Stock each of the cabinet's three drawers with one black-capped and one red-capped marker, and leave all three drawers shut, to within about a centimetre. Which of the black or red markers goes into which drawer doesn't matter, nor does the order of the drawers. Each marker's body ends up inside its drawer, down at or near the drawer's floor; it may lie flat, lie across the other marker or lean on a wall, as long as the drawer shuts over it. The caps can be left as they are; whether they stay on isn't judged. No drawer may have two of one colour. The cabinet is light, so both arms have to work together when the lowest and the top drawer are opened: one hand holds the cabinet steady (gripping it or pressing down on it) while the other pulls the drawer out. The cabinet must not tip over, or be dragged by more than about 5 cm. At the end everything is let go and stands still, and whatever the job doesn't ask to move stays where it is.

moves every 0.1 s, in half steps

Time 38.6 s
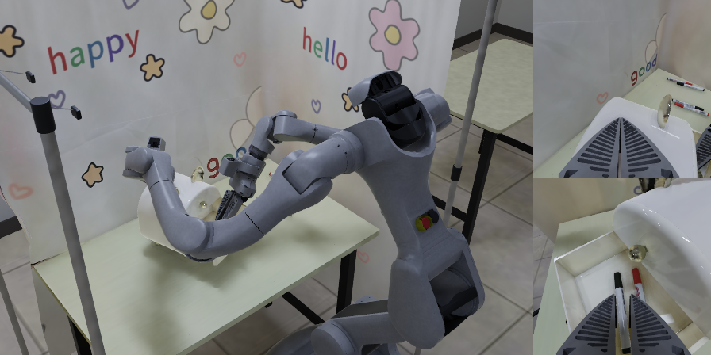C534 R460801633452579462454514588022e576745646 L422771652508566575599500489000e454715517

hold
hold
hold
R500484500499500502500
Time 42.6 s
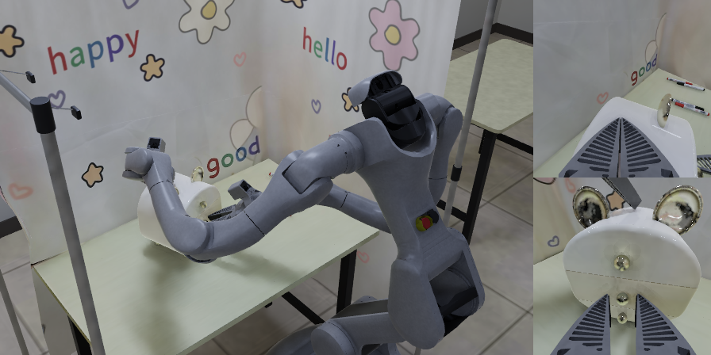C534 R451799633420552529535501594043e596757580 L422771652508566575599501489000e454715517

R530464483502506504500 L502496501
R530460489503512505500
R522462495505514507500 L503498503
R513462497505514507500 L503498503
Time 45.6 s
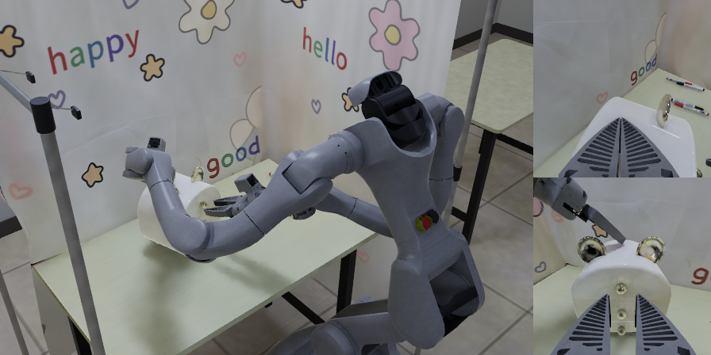C534 R454783632423542548553500585043e600754571 L422771652508566575599500489000e454715517

R460502524 L500504497
R466502516e472508531 L498504496
R478502505e483510530 L497504497
R492504504500500500465 L497504497
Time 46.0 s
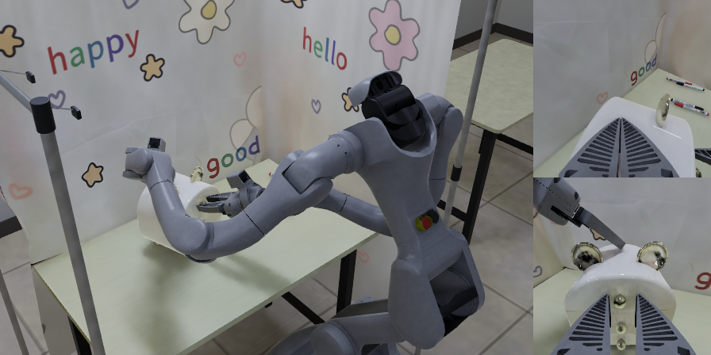C534 R448782635423541548553501584033e594755575 L422771652508566575599500489000e454715517

R497508497498498499465 L498504499
R500508497498498499485 L500504497
R500508497498500499489 L500504497
R500508497498500499489 L498504499
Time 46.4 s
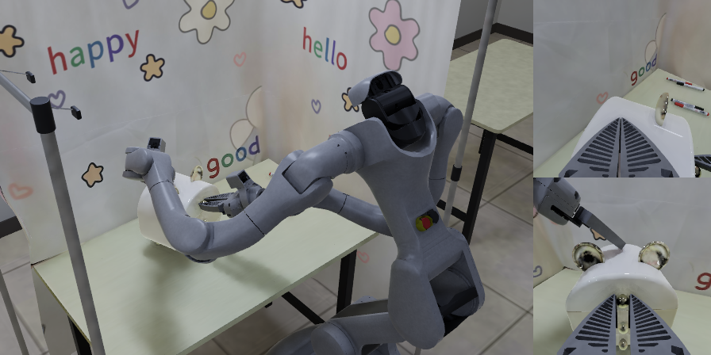C534 R448782635423541548553501585020e595755576 L422771652508566575599500489000e454715517

R500508497498500499489 L498504499
R509506492 L498504499
R517506486 L498504499
R540508471
R558508462e561506489
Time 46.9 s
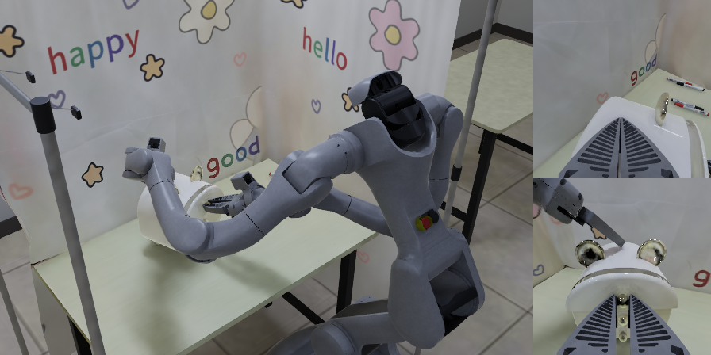C534 R453782632423541549554501584020e599755574 L422771652508566575599500489000e454715517

R564508457e571504486
R566508456
R548508467
R545508467
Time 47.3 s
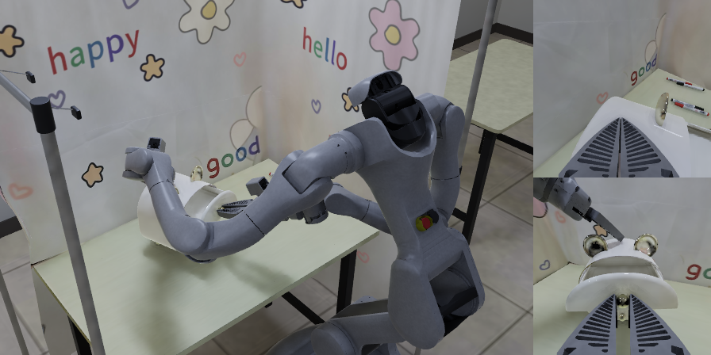C534 R464782626423541549554501584020e611755572 L422771652508566575599500489000e454715517

R548508464
R547508466
R528508479
R524508481
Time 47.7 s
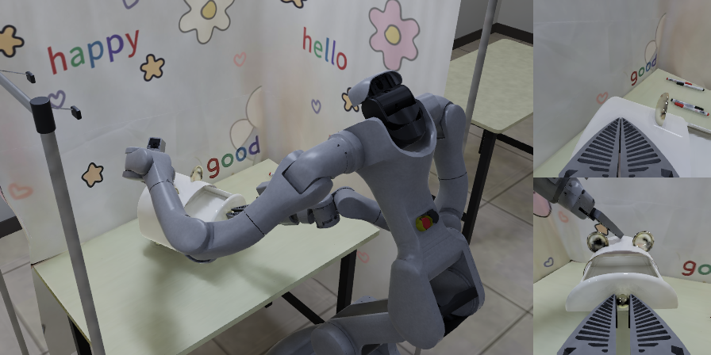C534 R471782622423541549554501584020e619754570 L422771652508566575599500489000e454715517

R525508479
R525508479
R521508481
R517508483
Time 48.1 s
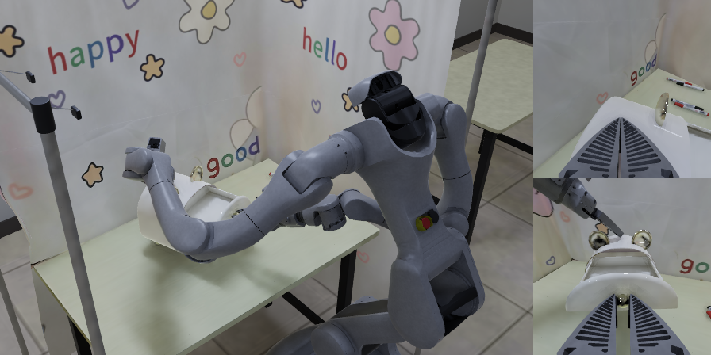C534 R475782619423541549554501584020e623753569 L422771652508566575599500489000e454715517

R512508486
R510508488
R510508488
R512508486
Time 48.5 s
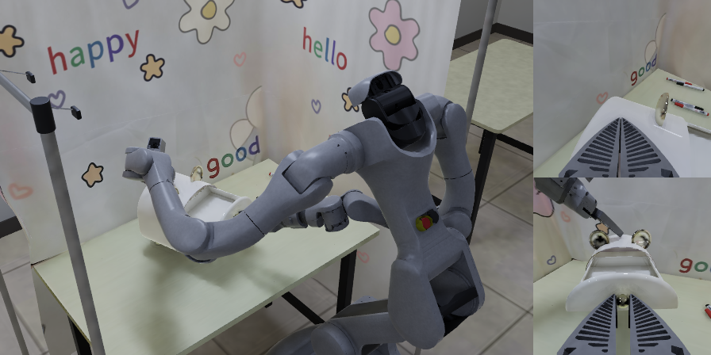C534 R477782618423541549554501584020e625752569 L422771652508566575599500489000e454715517

R509508489
R505508491498498499524 L500500500
R502508491498498499524 L499496502
R501508493498498499517
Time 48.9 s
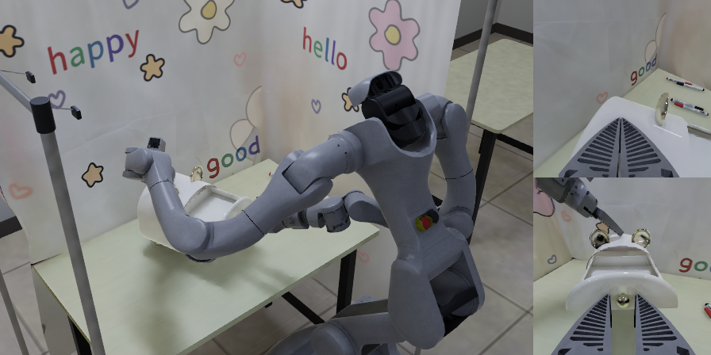C534 R477783618423541549554501584041e625752569 L422771652508566575599500489000e454715517

R501506493
R502506494
R501506496
R501504496
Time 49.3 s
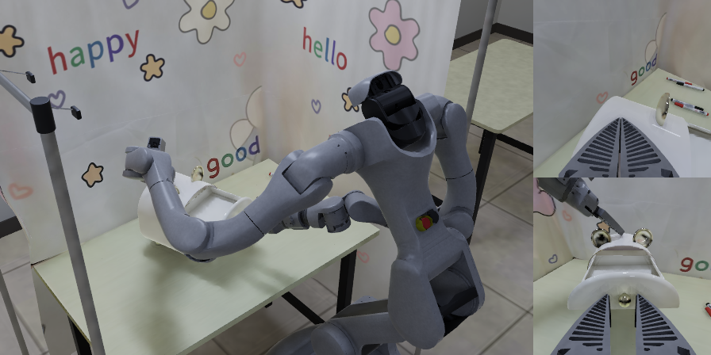C534 R477783617423542548553501585042e626752569 L422771652508566575599500489000e454715517

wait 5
R508494496503500500500
R516488493
R532476493512504502500
R545470496520508504500
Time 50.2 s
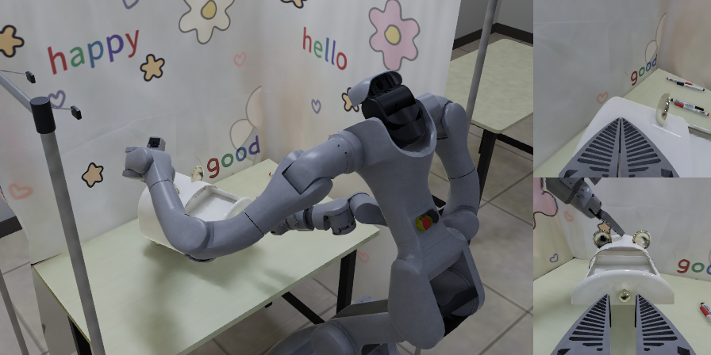C534 R482780615423539551554498584042e630751569 L422771652508566575599500489000e454715517

R547470503530508504500
R547474513538508501500
R540476523539508494500
R536476532537508489500e510488485
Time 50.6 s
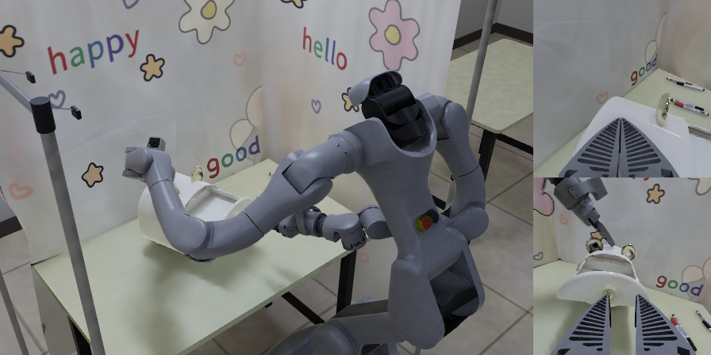C534 R491775618427526563558476578042e636750570 L422771652508566575599500489000e454715517

R531480547535508483500e499488479
R530494551528508476500
R524496565523508475500
R517492574520508475500
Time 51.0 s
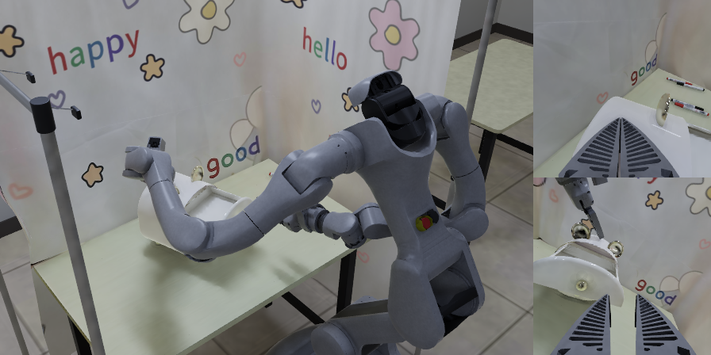C534 R497775629434525571555452568042e635749569 L422771652508566575599500489000e454715517

R510490563515508482500e473510501
R509494565512508486500e472510503
R511502571510508485500
R510500579510508482500
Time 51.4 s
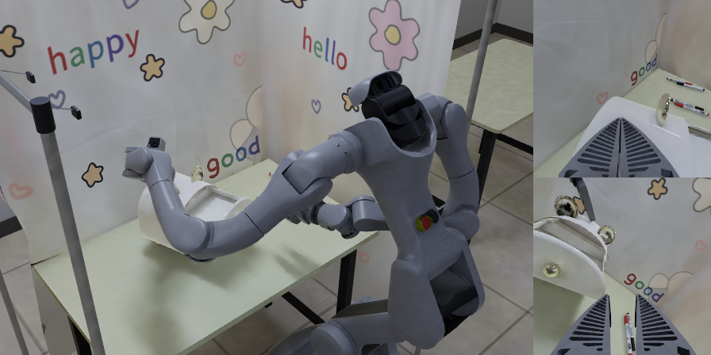C534 R499777641441529575551441563042e630752571 L422771652508566575599500489000e454715517

R504492555506506489500
R505494556505506494496
R508504569503506490500
R507506579503506487500e467512514
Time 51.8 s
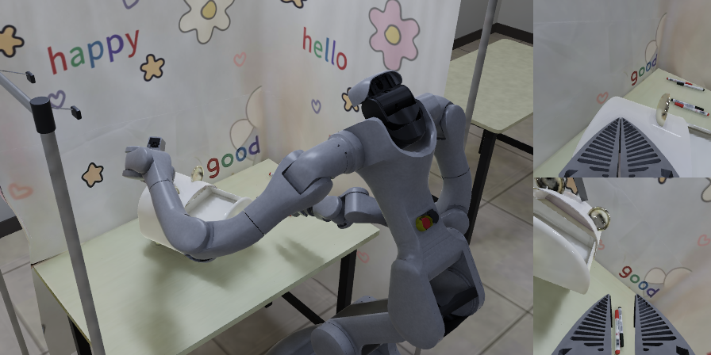C534 R500780653446533577547436560038e624755575 L422771652508566575599500489000e454715517

R505498559505504491500e476504501
R505508551502504494500
R509516565499506492500
R507516573499506492500
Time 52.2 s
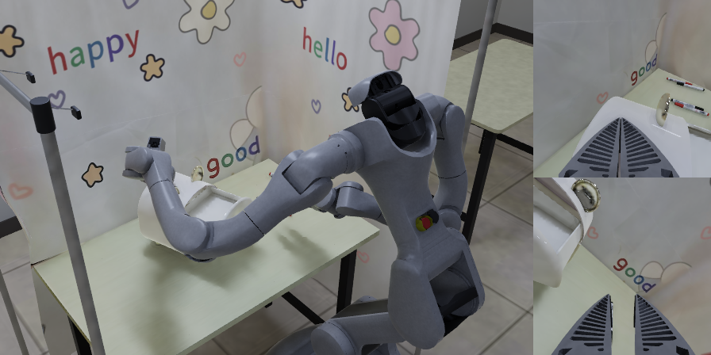C534 R502783664451537579545433559038e620757577 L422771652508566575599500489000e454715517

R502506554e476506506
R502510551498502496500e479502501
R504518558494502495500
R505518569494504495500
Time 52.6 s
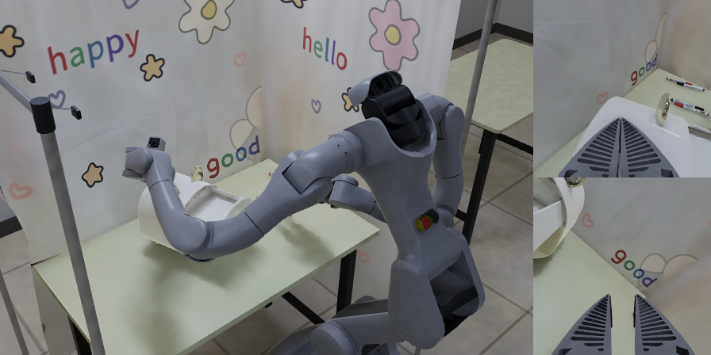C534 R503787676454542578543434561038e615759580 L422771652508566575599500489000e454715517

R505508554e477504509
R503512549497502497500e476502504
R502518557493502496500
R505518569491502498500
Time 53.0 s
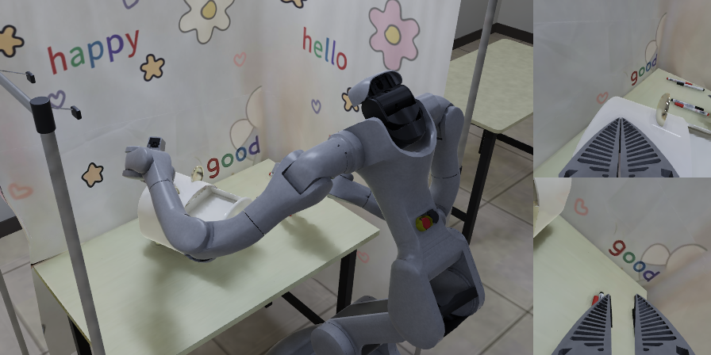C534 R505792687456548576543437565038e611760584 L422771652508566575599500489000e454715517

R505508554e473502511
R503512549494502498500e469500506
R504522555488502498500
R506518570490504499500
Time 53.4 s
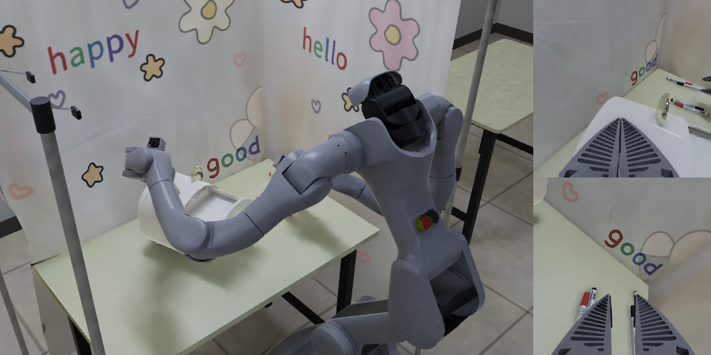C534 R507797698458554573543441568038e606761589 L422771652508566575599500489000e454715517

R502512551493502499500
R503516549490502499500e465500520
R508524562484502500500e456500528
R503520568483502502500
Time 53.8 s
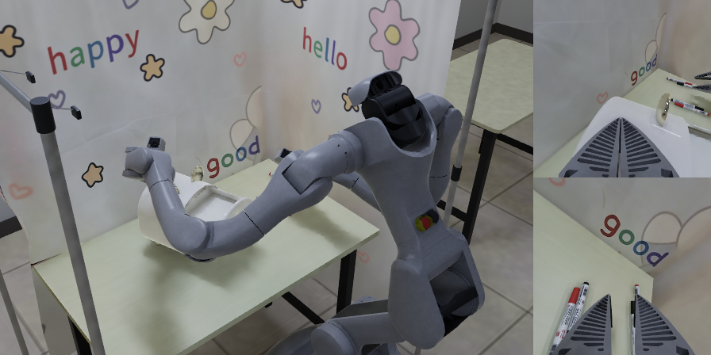C534 R509804708460563567544449574038e599762596 L422771652508566575599500489000e454715517

R499504551492502501500
R500508550489502501500
R508524559480504502500e456494552
R511522571479506503500e449490559
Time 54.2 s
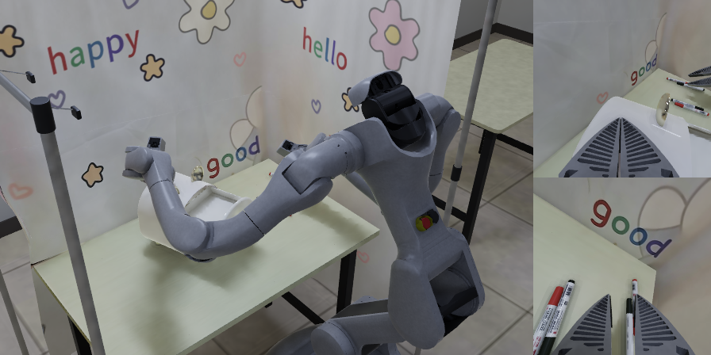C534 R512809719461571559546459579038e593761606 L422771652508566575599500489000e454715517

R502514564479506506500
R498508556481504505500
R500506547482504503500
R504504539487504503500e462484539
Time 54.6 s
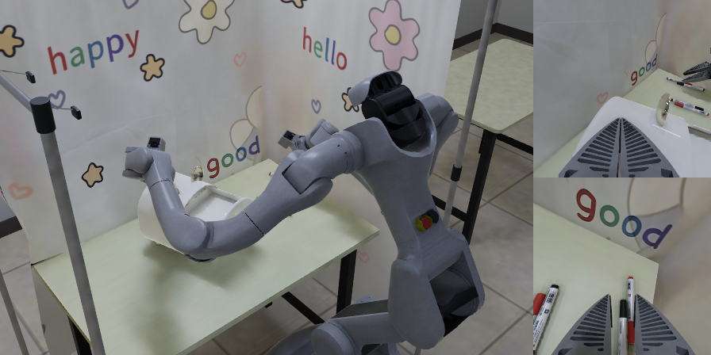C534 R513813728461578549550473582038e586759618 L422771652508566575599500489000e454715517

R503502534489504504500e463482526
R496500523489504504500
R500496526492504501500
R504498524494504501500
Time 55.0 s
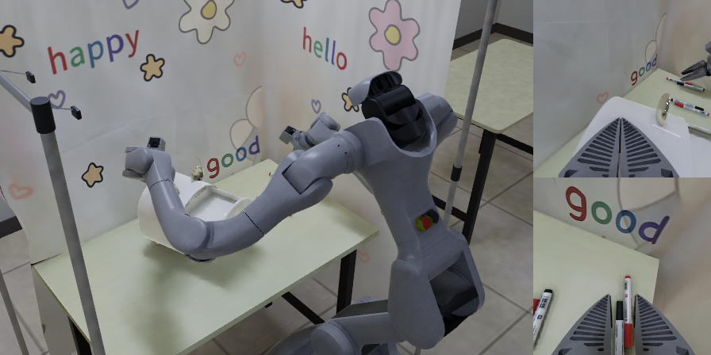C534 R513814732460581544552481583038e581756623 L422771652508566575599500489000e454715517

R505498522496504502500e474486512
R501500514493502502500e474486509
R493498512494500501500
R497496519497502500500
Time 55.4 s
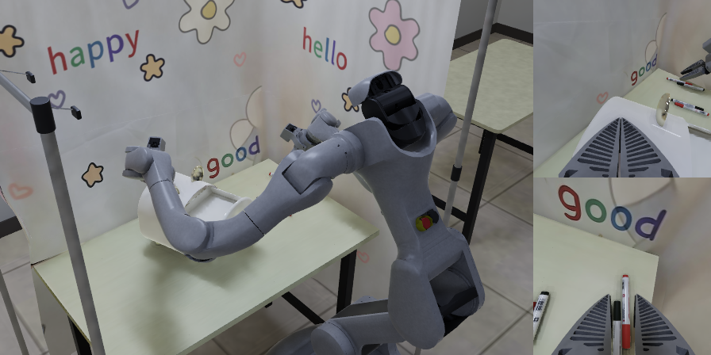C534 R514816733460583540554486583038e577754626 L422771652508566575599500489000e454715517

R503494518497502500500
R501494511
R502496510e490496499
R501498506e491498495
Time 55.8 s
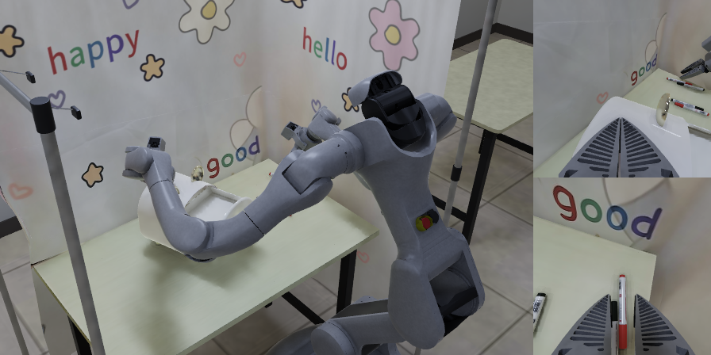C534 R515816735460583539555488583038e576753628 L422771652508566575599500489000e454715517

R496496505
R498494506
R499496504
R500498503
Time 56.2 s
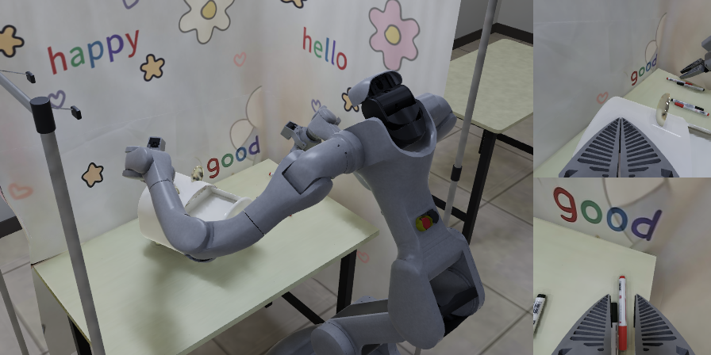C534 R514815735460583539555487583038e576753628 L422771652508566575599500489000e454715517

hold
hold
hold
R496510505
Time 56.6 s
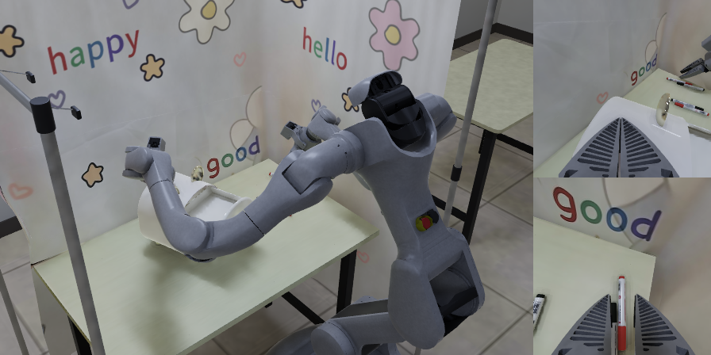C534 R514815735460583539555487583038e575752628 L422771652508566575599500489000e454715517

R491520511
R483534517502500501495
R473546519500500503495
R473542514497500503490
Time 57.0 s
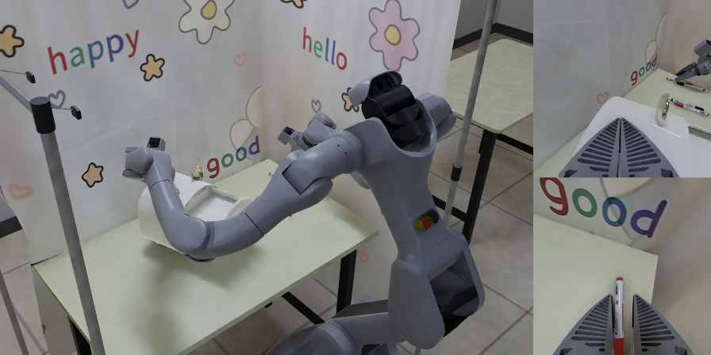C534 R512823739461583540555486583031e572751628 L422771652508566575599500489000e454715517

R477532512499500502493
R485518508499500502493
R490508502
R495502503500500503477
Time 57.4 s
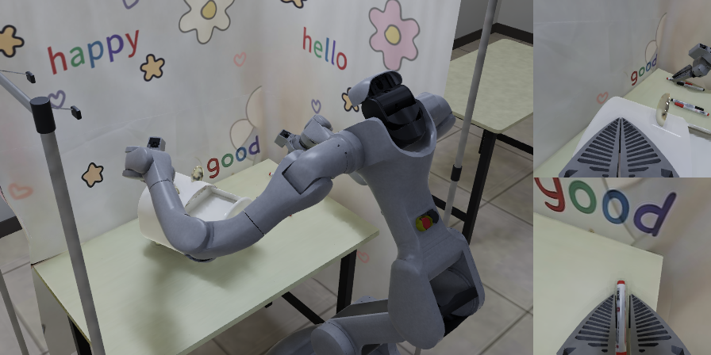C534 R509826741461583540554486583017e570749630 L422771652508566575599500489000e454715517

R496500502500502503479
R497502497499502502488
R498502496499500502488
R501502498499500502488
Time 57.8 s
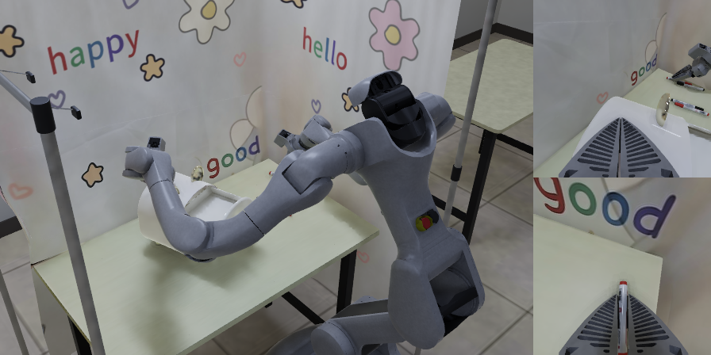C534 R509826741461583540554485583013e570749630 L422771652508566575599500489000e454715517

R501490498499500504490
R500478497501500506490
R504460498504500508490
R505446497507500511490
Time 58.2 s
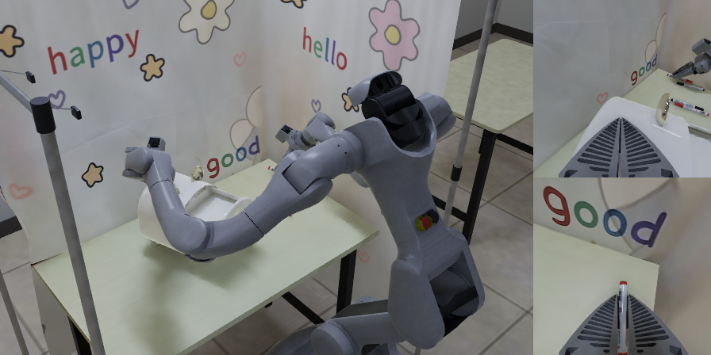C534 R508819741456579542555487583013e572750629 L422771652508566575599500489000e454715517

R505456497505500509490
R505472497503498505490e522514492
R505488497e517510498
R505500497
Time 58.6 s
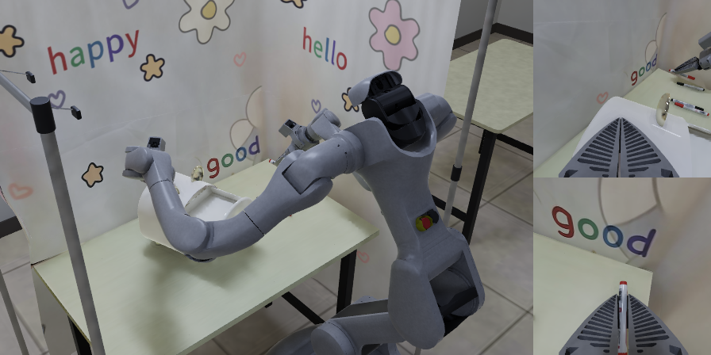C534 R509813742453576544555486583013e575752627 L422771652508566575599500489000e454715517

R501504493
R499502494
R499502494
R499502494
R498502496
hold
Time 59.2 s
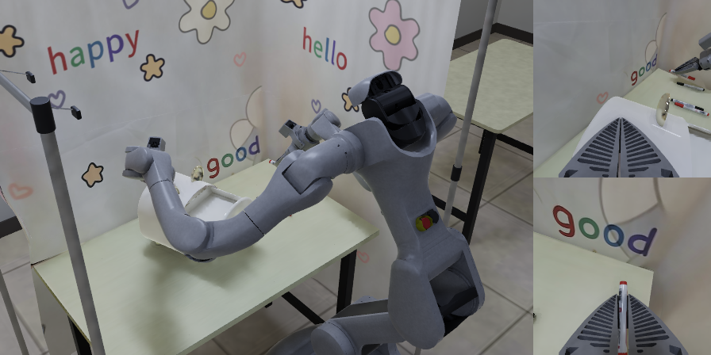C534 R509814741453577544554486583013e575753627 L422771652508566575599500489000e454715517

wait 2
R495494488499498502490
R489488475499494504490
R482478459501488506490
R475472445499484507490
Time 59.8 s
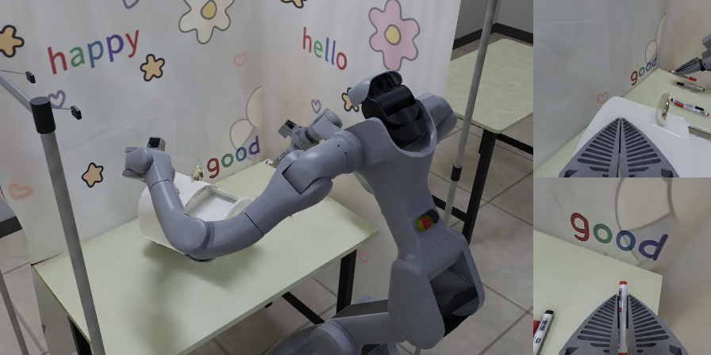C534 R505810734447575540549489586013e577754624 L422771652508566575599500489000e454715517

R477474452498484506490
R479476454499486507490
R475472448499486507490
R472470440499484507490
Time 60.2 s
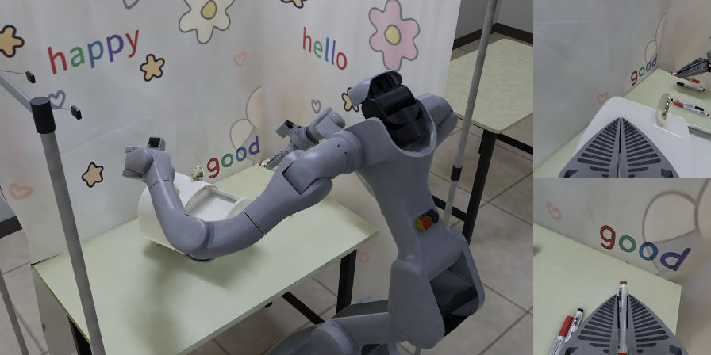C534 R499805723439573532540493591013e581756622 L422771652508566575599500489000e454715517

R485480464501490506490e528512497
R485480464501490506490e533512498
R485476459502488507490
R475470445501486508490
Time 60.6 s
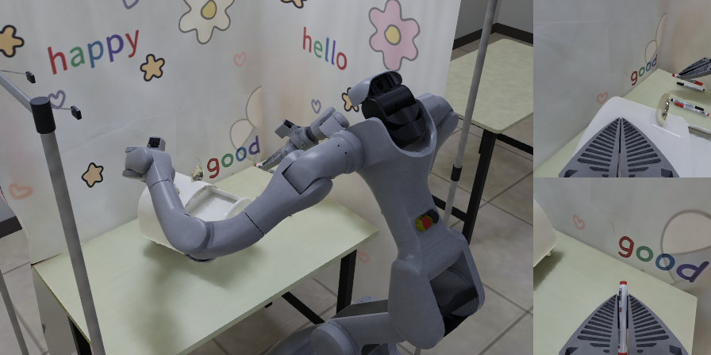C534 R495800714433569526532495595013e586758620 L422771652508566575599500489000e454715517

R484480463501490506490
R481478463501490506490e523506501
R474472453502488507490e530508502
R478470451503488505490
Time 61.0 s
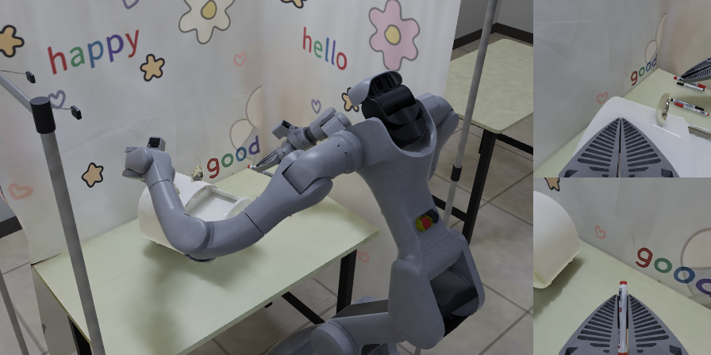C534 R490794704428566520524496597013e590760619 L422771652508566575599500489000e454715517

R490482471502492504490
R484480466501490506490
R474472453501488506490
R469466443503484505490e522504508
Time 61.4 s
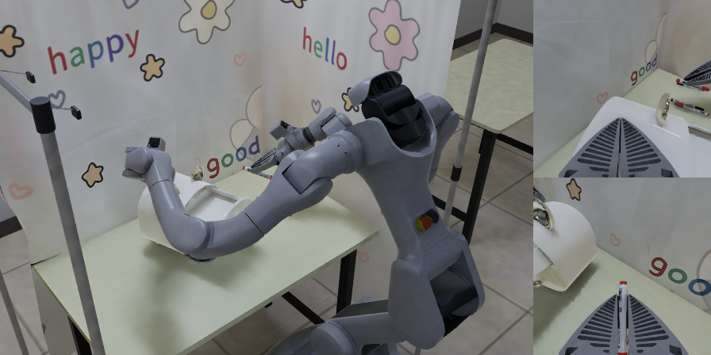C534 R485789694424563514515497599013e592760618 L422771652508566575599500489000e454715517

R483478465502490504490e525504513
R489482475503492503490
R479474456503488503490
R471468444502486504490
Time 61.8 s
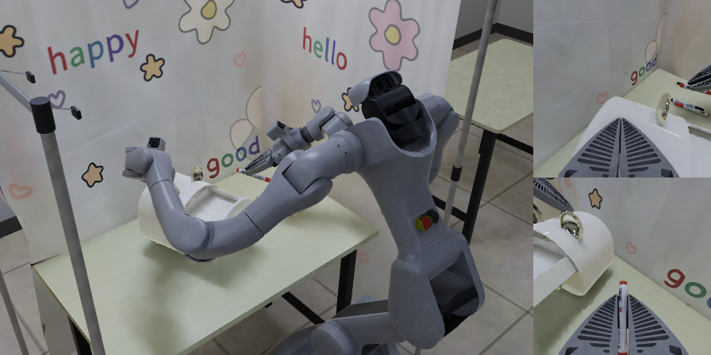C534 R481785684421561508507496600013e595761619 L422771652508566575599500489000e454715517

R482478469503492503490
R480474471503490503490e512498526
R475468455503486503490e512496536
R475466458504486501490
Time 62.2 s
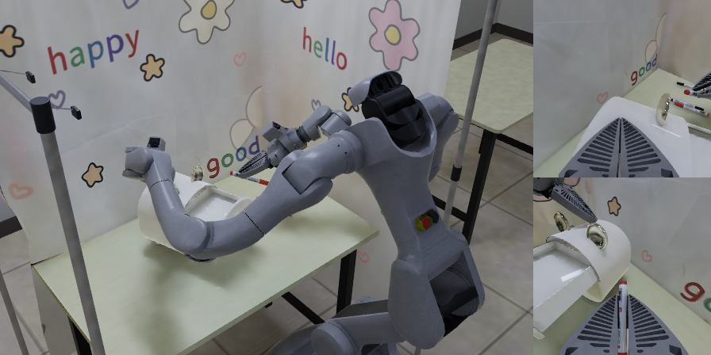C534 R476781674420560500497496600013e596761622 L422771652508566575599500489000e454715517

R481474476504492501490
R479474472504490501490
R472470456503484500490
R468464450504482498490e488486545
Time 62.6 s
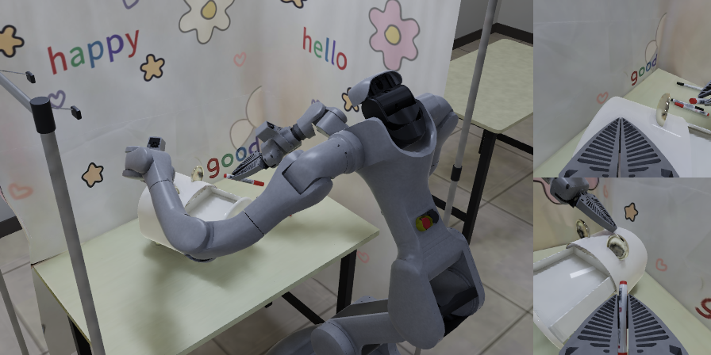C534 R471776664421560492487495599013e595759626 L422771652508566575599500489000e454715517

R479474475504490501490e496488539
R480474481506492499490
R472474459505484497490
R466466451505480497490
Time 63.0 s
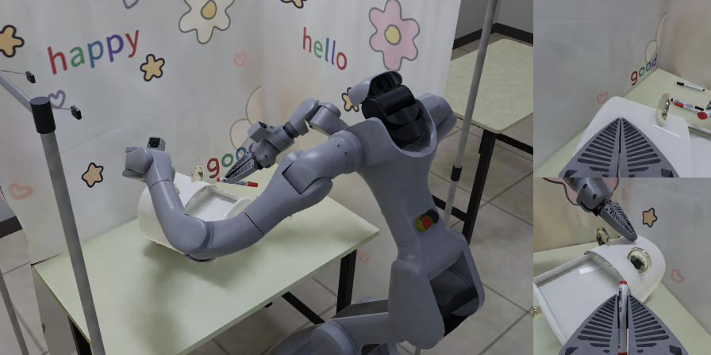C534 R466772654423562485476493597013e592757633 L422771652508566575599500489000e454715517

R478476476504490498490
R478480474503490497490
R472482453504482493490e469468553
R464476446506480492490e459458562
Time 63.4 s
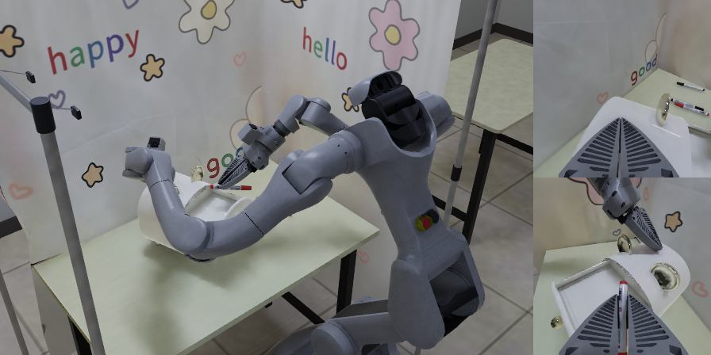C534 R462770642429566476463494593013e586752640 L422771652508566575599500489000e454715517

R476478491508492496490
R477484484505490494490
R472496456503482487490
R469488456503482490490
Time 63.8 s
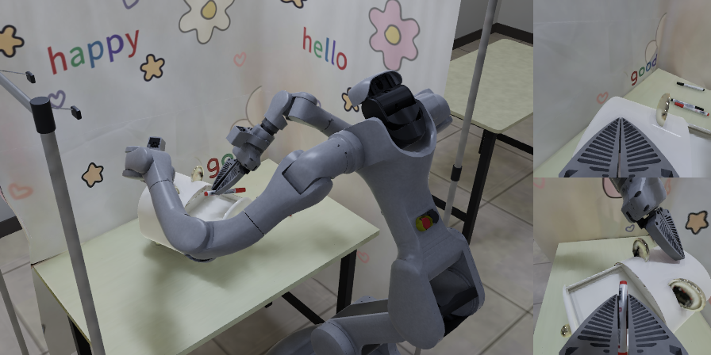C534 R457770634437572470453495588013e578745647 L422771652508566575599500489000e454715517

R470500462502482486490e441440539
R474520453498480477490e432430537
R475504492503490487490
R480506496501494490490
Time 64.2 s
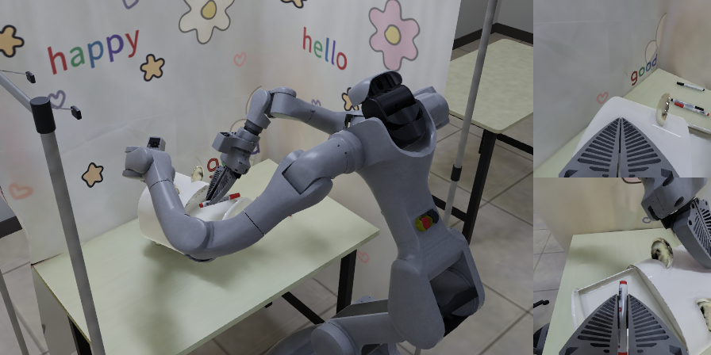C534 R454774627450579463444503583013e568735652 L422771652508566575599500489000e454715517

R490526487497492485490
R491528490496492486490e469460513
R488514495498496493490e479466516
R487508513503500497490
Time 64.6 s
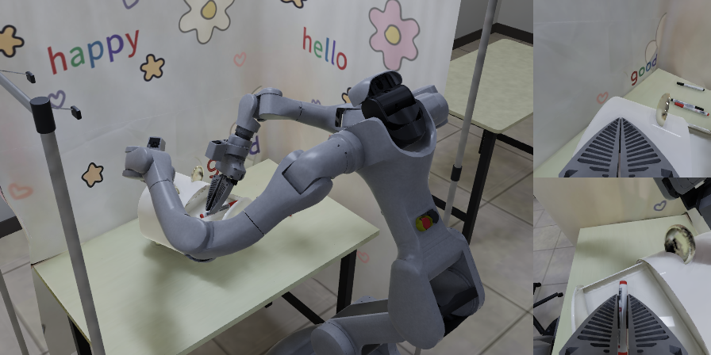C534 R454780624460582459441512580013e563730653 L422771652508566575599500489000e454715517

R491510508501500496490
R493510502
R493508499498498499490
R496508499e495484512
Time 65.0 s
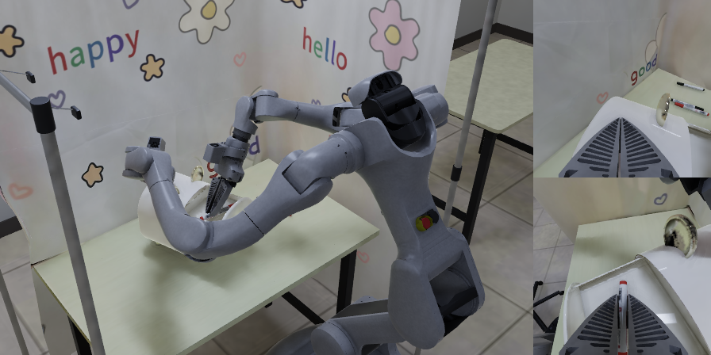C534 R454784623463582457441515580013e562729653 L422771652508566575599500489000e454715517

R496506499500498500490e496482515
R490500515
R491502511
R492506506
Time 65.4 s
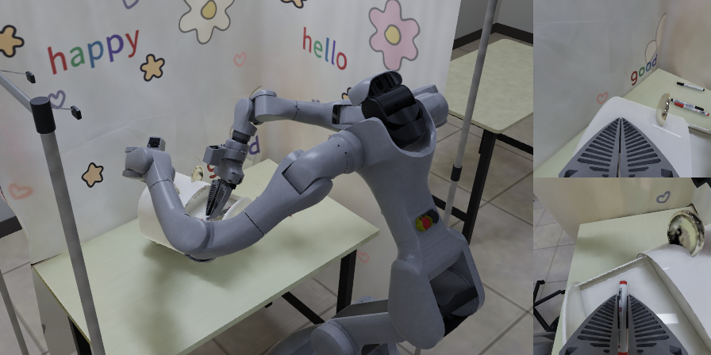C534 R454785624463583457441515579013e562727654 L422771652508566575599500489000e454715517

R493504505
R495502503500500500514e498490506
R495500503500500500511e496490507
R490494512503500503509
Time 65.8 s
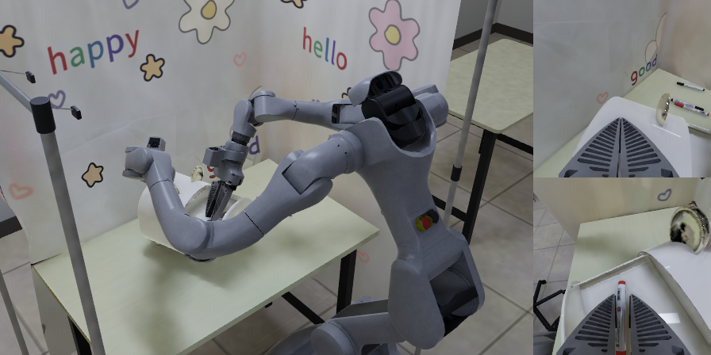C534 R454786623464583457441516579022e562727655 L422771652508566575599500489000e454715517

R492494509
R492496506
R495496506
R496498505
